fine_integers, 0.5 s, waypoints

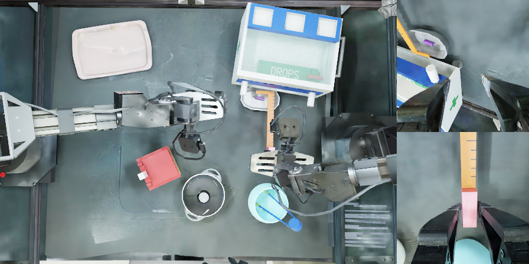R -21 -220 54, 21 0 -98, -4 -100 0, 18. L 135 -65 90, 26 -51 -82, 14 86 -49, 40. Camera 1 -1 861, 6 -3 -100, 0 -100 3
-2117,-22041,5441,31225,-705,3377,1797,13460,-6451,9049,966,27469,-7616,3987

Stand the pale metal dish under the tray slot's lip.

-4239,-22289,8740,31366,-367,3280,0,13452,-6480,9060,965,27467,-7637,4016
